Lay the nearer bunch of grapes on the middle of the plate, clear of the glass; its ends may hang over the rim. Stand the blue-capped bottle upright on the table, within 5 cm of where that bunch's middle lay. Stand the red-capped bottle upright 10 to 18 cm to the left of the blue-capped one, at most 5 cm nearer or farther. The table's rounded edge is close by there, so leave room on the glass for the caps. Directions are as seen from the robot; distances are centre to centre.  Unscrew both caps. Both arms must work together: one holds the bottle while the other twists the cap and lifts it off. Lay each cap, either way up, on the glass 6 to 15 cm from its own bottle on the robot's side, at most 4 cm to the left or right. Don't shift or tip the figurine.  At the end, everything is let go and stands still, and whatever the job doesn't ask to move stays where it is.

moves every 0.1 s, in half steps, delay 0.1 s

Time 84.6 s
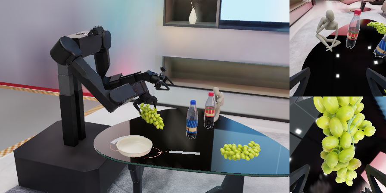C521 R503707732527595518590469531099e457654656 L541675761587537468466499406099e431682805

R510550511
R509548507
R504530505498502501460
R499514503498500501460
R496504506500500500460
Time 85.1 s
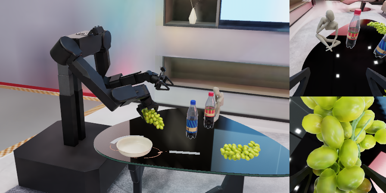C521 R506716733527595517590469531079e459653660 L541675761587537468466499406099e431682805

R496504506500500500471
R496502506500498500471
R496504506500498500471
R496488506
R495474504
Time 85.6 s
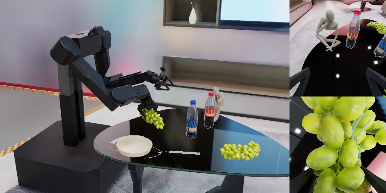C521 R506716733527595517590469531072e459653660 L541675761587537468466499406099e431682805

R496448506
R501424508
R504420511507498495490
R512428508506498493490
R512450504504498494490
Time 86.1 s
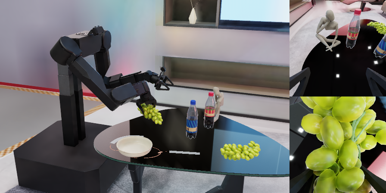C521 R504707734524596515591472532072e459653660 L541675761587537468466499406099e431682805

R510470503504498494490
R505480502
R505482502e507488491
R506484500e507488491
R505484496
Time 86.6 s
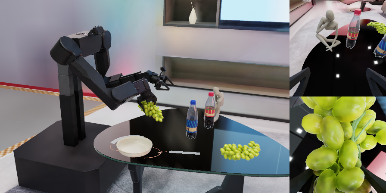C521 R505704735526595517590470531072e460652659 L541675761587537468466499406099e431682805

R503490497
R500494500
R503496501
hold
hold
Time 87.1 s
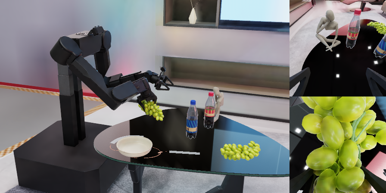C521 R505702734527595517589469532072e460651658 L541675761587537468466499406099e431682805

hold
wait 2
R495500487501508502490
R491498471500514500490
R481500447500522500490
R470502436503530503490
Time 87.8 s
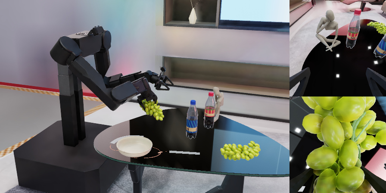C521 R506701730529595514591468526072e458652655 L541675761587537468466499406099e431682805

R459502417503540503490
R455498401504550500490
R452494392504554499490e418526415
R448494387504556500490e419512415
R450492386502554499490
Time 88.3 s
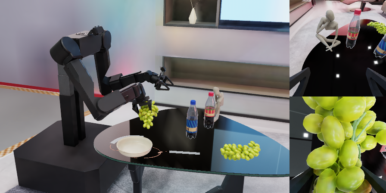C521 R497701705532595501594469484072e441659638 L541675761587537468466499406099e431682805

R448494389502556499490
R445498392503558501490
R453494383502558499490
R455492378496552500490
R456490382497554499490e459438423
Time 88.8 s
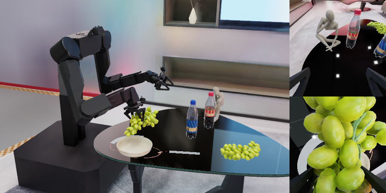C521 R486700674527595486571470437072e425655619 L541675761587537468466499406099e431682805

R460492398497544499490
R463498405498540501490
R470514430500532500490
R472532448501524502490
R480540473501514504490e492488490
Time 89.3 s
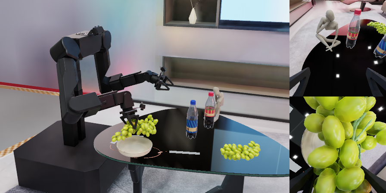C521 R479699651522595476543469416072e415646606 L541675761587537468466499406099e431682805

R490542484499508503490e508486493
R494540483493500505490
R499538485
R500526487
R497518492e505498502
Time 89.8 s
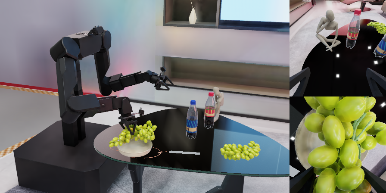C521 R477705649520595476540470413072e414645605 L541675761587537468466499406099e431682805

R498512494e506498500
R499510496
R504504494
R504504492
R502504493
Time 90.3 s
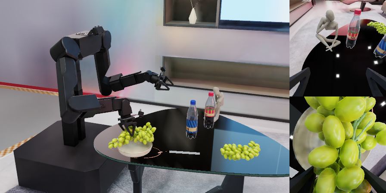C521 R476707649519595475541469414072e415645605 L541675761587537468466499406099e431682805

R501502497
hold
hold
hold
R499500498500500500524 L512504487
R500500500500500500524 L523508475499500498500
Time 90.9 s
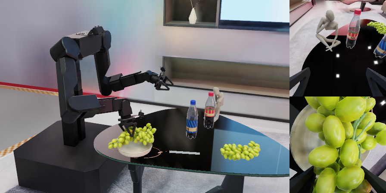C521 R476707648519595475540469414073e415644605 L541675761587537468466499406099e432682804

R500500500500500500521 L546516451498498494500
Re515484494 L562516426497500492500
R495486504e518474491 L572528401493502494500
R491470510 L578536392493502494500
R485446516 L583542390494500496494
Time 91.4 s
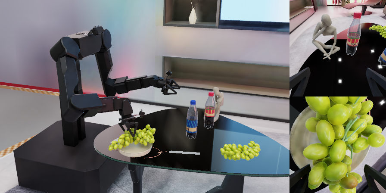C521 R477706648519595474539468414094e418641604 L554679751590530470468502405099e442683796

R480430527 L583542390494500496494
R482416532505498496500e530444483 L576540395495500498494
R484414532504498494500e561404480 L570540402497500499500
R484424525499492498500 L555530418497502499500
R480442522500490500500 L541522432
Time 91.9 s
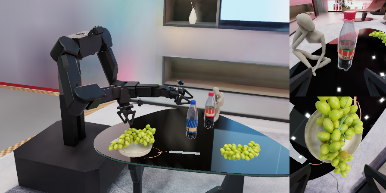C521 R475689652519595474537468413094e424630601 L573687731593524471470501405092e458681779

R479476518503496501500 L519512459
R481494513e513480500 L507502472
R490500508e506488500 L500492477
R493498509 L500488477
R492500507 L500488477
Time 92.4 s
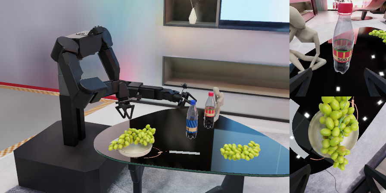C521 R473684653520594473538467413094e430621600 L577691727592525471470501405092e463679775

R490500508 L500488477
R492500507 L501488478
R495500504 L502490489
L501496497
hold
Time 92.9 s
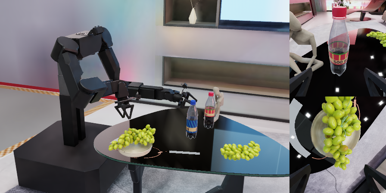C521 R472684655520595474539469413094e430621600 L577690724592524470469501405092e464679773

hold
L515504494
L528510490
L550518479
L561526473
L562532473
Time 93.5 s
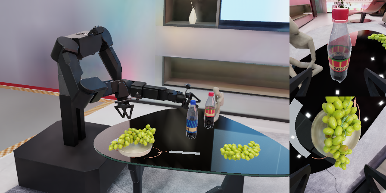C521 R472684655520595475539469413094e430621600 L584690722593522470469501405092e471675771

L557536475
L550536479
L544536481
L539532484
L535532485
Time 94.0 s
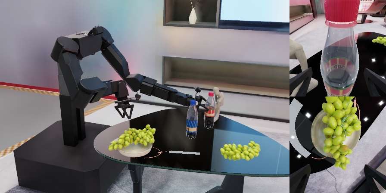C521 R472684655520595475539469413094e430621600 L598693717593521471470500405092e487663765

L518528491502500506461
L500526496501500508461
L491522499500500504474
L490522502501500504492
L490522502501500504492
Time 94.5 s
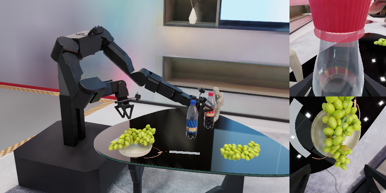C521 R472684655520595475539469413094e430621600 L603694715593521471470500405060e495654761

L489522500500500504492
L492506501
L492488501
L490470502
L496450500
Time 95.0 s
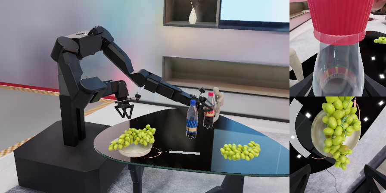C521 R472684655520595475539469413094e430621600 L602694715592526471470500405060e493656762

L502452499497500492490
L509452497497500491490
L512458498497500491490
L512458498497500491490
L512460498497500491490
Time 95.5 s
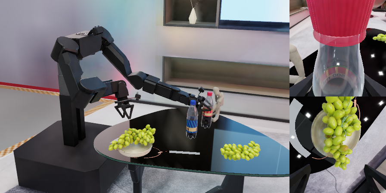C521 R472684655520595475539469413094e430621600 L600694716591528470469500405060e490660763

L512460498497500491490
L510466498497500492490
L508476499
L507484502
L505490502
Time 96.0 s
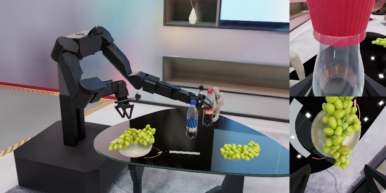C521 R472684655520595475539469413094e430621600 L601690715592525470469500405060e490660763

L505490502
L505492502
L505492502
L503496503
L500502504
L499502503
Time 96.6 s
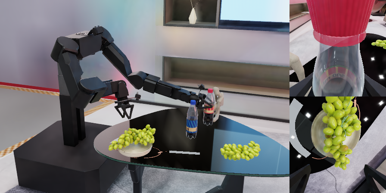C521 R472684655520595475539469413094e430621600 L602688715592524470469500405060e490660763

hold
L499504503
L498506501
L498506501
L498506501
L498506501
L498506501
L498506501
L498506501
L482506509500506500490
L468506518500512500490
R507502514505496496500e521482505 L440502535499520498490
R513502529510494492500e529480510 L429496562501526497490
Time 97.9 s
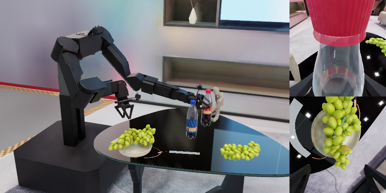C521 R472684655520595476539470413094e430621601 L596690713589525462461498408060e486664767

R522500549513490484500 L416480580501532491490
R528504577520488480500 L406472581501536491490
R535510600529484474500 L400470575501538491490
R541512617537480467500e514562533 L399474573501538491490
R545512622540480464500 L399482580502538493490
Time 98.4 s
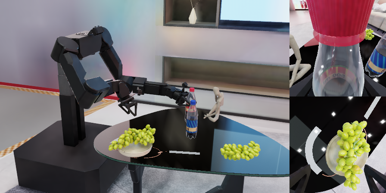C521 R481684671540591495542477412094e435625605 L571690726571525434433497426060e468674791

R548514623540480464500 L400486582504538494490
R551520620540482464500 L398492580505538496490
R554524612540484464500 L398492576503538497490
R555526608538486465500e487590556 L401494573503538497490
R557528607538486465500e489590564 L403498572504536499490
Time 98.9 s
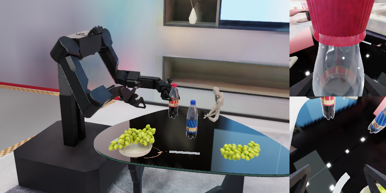C521 R493684704566564539556492417094e437641615 L544689742543523412410498456060e457670816

R558528606537488467500 L422512561504528499490
R560532599534488470500 L438524546502522499490
R557530585528490473500 L465532526503512501490
R550538571522494479500e511550575 L488538519
R540536549514498486496e503540561 L497540516
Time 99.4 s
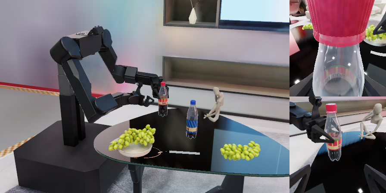C521 R504684732571523566568500427094e439656631 L529690752524521405403501476060e453663828

R534532534509500490500 L498540511
R521524511 L498528507
R514522497 L498522507
R506516493 L496522508504498505490
R504514494 L496522508504498505490
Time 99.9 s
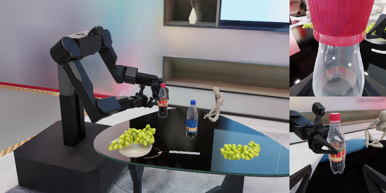C521 R509686739571513569570500428090e441661639 L529693753524521405403502475060e453663828

R504512494 L498522507504498505490
R502510495 L498520507504500505490
R499506498 L498520507504500505490
L498520507
L498520505
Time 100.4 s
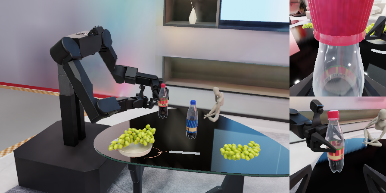C521 R509688738572514568569500428090e441661639 L529693753524520405403501476060e454663827

L498520505
L498520505
L498520505504498505527
L498520505504498505527
L497514503501498504520
hold
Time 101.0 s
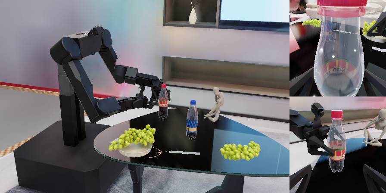C521 R509688738572514568569500428090e440661639 L529696754524523406403500475084e454663827

hold
hold
L498496501
L495486515
L491476527
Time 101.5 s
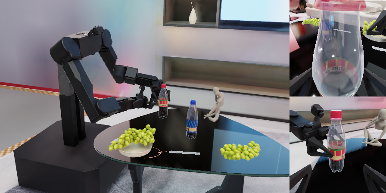C521 R509688738572514568569500428090e440661639 L529697754524523406403499475085e453663829

L485452550506504498500
L485428574513506495500
R509506514 L493416567530514495500
R518514525 L495414544544522499500
R529522549 L502416516552528498500
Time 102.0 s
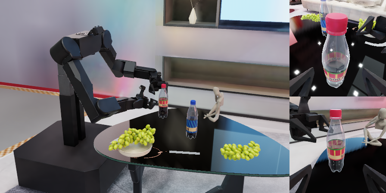C521 R510689739572514568569500427090e441662641 L525686767519536409402497479085e452652839

R536528562 L504418500556532496500
R541532559 L505428490556534494500
R541530549 L504438488555532493500
R541528536 L504450482552532491490
R542522532 L504456482551534488490
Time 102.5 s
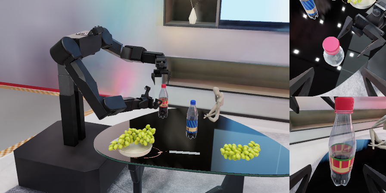C521 R518694752572513568569500428090e448663655 L525671768498576436400501504083e471627845

R544518533 L504460477548534486486
R546512532e523492556 L502464471546534487493
R547508529e522490554 L500470466544536486487
R545508524 L500476453541538485491
R528508513498502501463 L496480455534532488489e563448447
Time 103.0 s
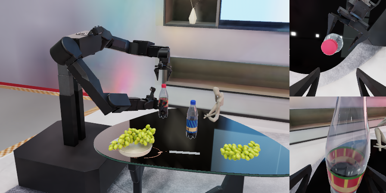C521 R526699761571514569569501428090e452662667 L527665767495598479405502530061e486616837

R518502502498502501463 L499480462528528490495e555436452
R509494497499500498476 L503482484526522490494
R508492497499500498492 L499486479515516494500
R508494497500500500492 L497492480508510497500
R508492497500500500492 L499490485501506497500
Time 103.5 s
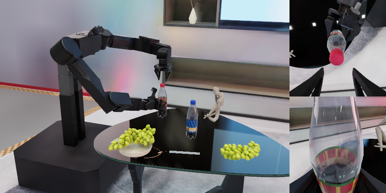C521 R528700762572515568569500427061e453662671 L527663762499600501411499546050e496607828

R508498497 L500490489
R504504500 L500490489
R503504501 L500490489e507474495
R501504502 L500492489e507474495
L502490499
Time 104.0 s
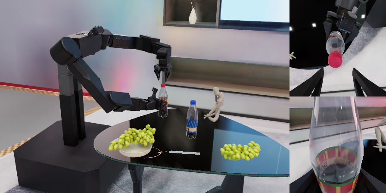C521 R529700762572514568569500427061e454661671 L527663761499600500412499548050e497604827

hold
hold
hold
hold
hold
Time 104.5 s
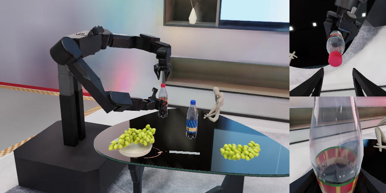C521 R529700762572514568569500427061e454661671 L527662760499600501412499548050e498603826

hold
hold
hold
hold
hold
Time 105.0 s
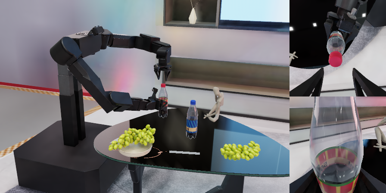C521 R529700762572514568569500427061e454661671 L527662760499600500412499548050e498603826

hold
L506516500
L512532498
L508544499
L501556497e510506486
L500544496e510492488
L502530506
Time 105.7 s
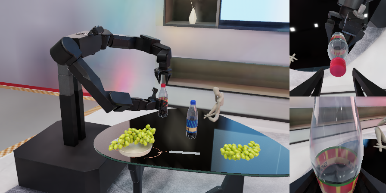C521 R529700762572514568569500427061e454661671 L527669760500600500413500549050e498605826

L507514502
L506508498
L505508496500498500471
L506506498500498500471e506492493
L503506497501498502483e506492493
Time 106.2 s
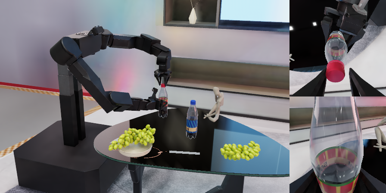C521 R529700762572514568569501427061e454661671 L528672761501600501413500549034e499603825

L499504498501500502493
L501504497499498503493
L501504497500498500493
L500506500501484502490
L499502498500468500490
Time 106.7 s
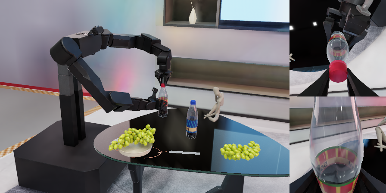C521 R529700762572514568569501427061e454661671 L528672760500600501411500546028e499603825

L498502501500442500490
R496498506 L494502507500420500490
R491496510 L488504507498408501490e484490525
R490496512 L484506508499402503490e486492520
R490496512 L484502508503402501490
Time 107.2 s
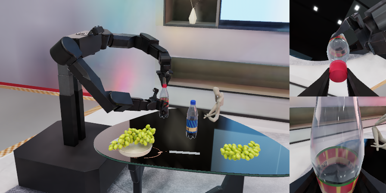C521 R531701760573515567567500426061e454661671 L530672758500600500402500479028e498603827

R492498512 L488498507502400499490
R492498512 L487496505500402500490
R491498510 L488496502499404503490
R495498504 L492500503500418500490
R497496503 L493502498500432500490e516500479
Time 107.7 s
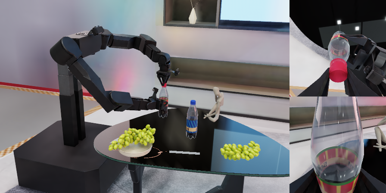C521 R530700762572515568568500427061e454661671 L528670760499600501459500409028e498605827

L493500498500456500490e513488483
L496498500504478499490
L496484501501490497490
L496470501
L498454501e501452504
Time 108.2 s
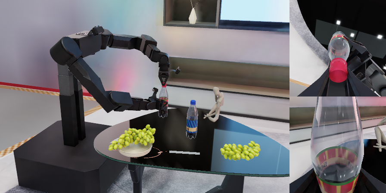C521 R530700762572515568569500427061e454661671 L528669760499600500489500401028e500604823

L500448500e501442504
L504462505502502495490
L500486504
L494498507
L494498507
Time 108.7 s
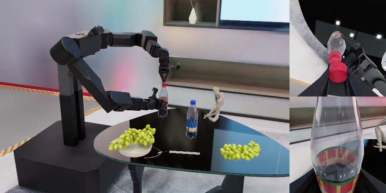C521 R530700762572515568569500427061e454661671 L529663758499600499488499401028e501597822

L495498508
L494498507
L495498504
L500496504
L502496506
